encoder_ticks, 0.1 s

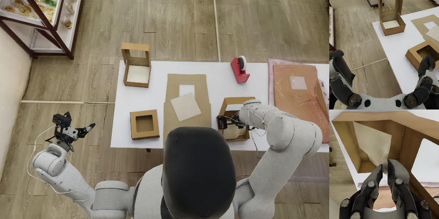R joints -119 79 81 -112 -18 -21 -3, 380 -326 142, 12 0 -99, 99 7 12, 8. L joints 94 -75 -148 -118 14 -50 -77, 353 450 291, 89 -36 -29, -37 -93 1, 120. Camera 56 58 1252, 33 0 -94, 0 -100 0
691,2948,2974,770,1841,1807,2019,8,3117,1193,359,701,2205,1482,1177,120

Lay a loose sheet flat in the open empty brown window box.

651,2937,2986,792,1843,1859,2026,4,3117,1193,359,701,2205,1482,1177,120
